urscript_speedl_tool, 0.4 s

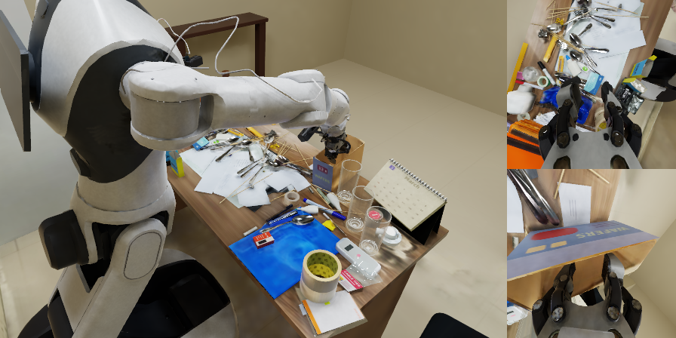R 293 688 961, 26 92 29, 61 -39 69, 51. L -234 572 1187, 58 74 -34, -51 1 -86, 35. Camera 784, 0 61 79, 100 0 0

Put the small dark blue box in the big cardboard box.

speedl(in_tool([-0.008, 0.048, -0.165, 0.01, 0.05, 0.08]), a=5) # right
rq_move(140) # right
speedl(in_tool([0.000, 0.000, 0.000, 0.00, 0.00, 0.00]), a=5) # left
rq_move(178) # left
